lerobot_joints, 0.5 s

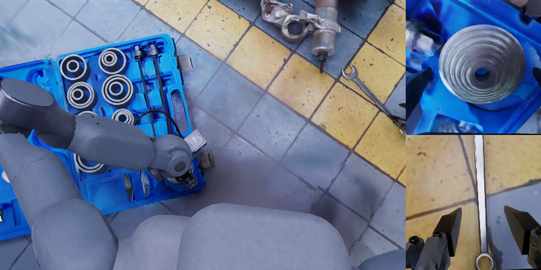R joints -30 34 -40 48 38 3 -40, 452 -457 59, 34 37 -87, 74 -67 0, 49. L joints 7 -51 92 -103 -101 31 -43, 215 142 51, 0 0 -100, -69 -73 0, 101. Camera 98 57 1442, 16 2 -99, 12 -99 0
{"right_j1.pos": -30.3, "right_j2.pos": 33.6, "right_j3.pos": -39.9, "right_j4.pos": 47.8, "right_j5.pos": 38.4, "right_j6.pos": 2.7, "right_j7.pos": -40.2, "right_grip.pos": 48, "left_j1.pos": 6.9, "left_j2.pos": -51.0, "left_j3.pos": 92.5, "left_j4.pos": -102.6, "left_j5.pos": -100.7, "left_j6.pos": 31.2, "left_j7.pos": -42.6, "left_grip.pos": 99}

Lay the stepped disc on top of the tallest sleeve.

{"right_j1.pos": -30.3, "right_j2.pos": 33.6, "right_j3.pos": -39.9, "right_j4.pos": 47.8, "right_j5.pos": 38.4, "right_j6.pos": 2.7, "right_j7.pos": -40.2, "right_grip.pos": 49, "left_j1.pos": 5.6, "left_j2.pos": -51.6, "left_j3.pos": 94.1, "left_j4.pos": -102.4, "left_j5.pos": -101.6, "left_j6.pos": 30.3, "left_j7.pos": -42.3, "left_grip.pos": 44}
